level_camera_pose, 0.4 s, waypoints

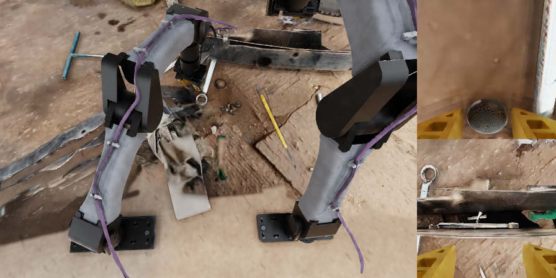R 209 363 488, 5 85 53, 100 -1 -9, 51. L -48 572 405, -1 100 -3, 92 0 -40, 35. Camera 584, 2 94 33, 100 -2 0
R552591372505585553600499491051 L488643351499600497592500460035

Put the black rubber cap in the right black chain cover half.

R552591372505585553600499491053 L487645351498600496592500461028
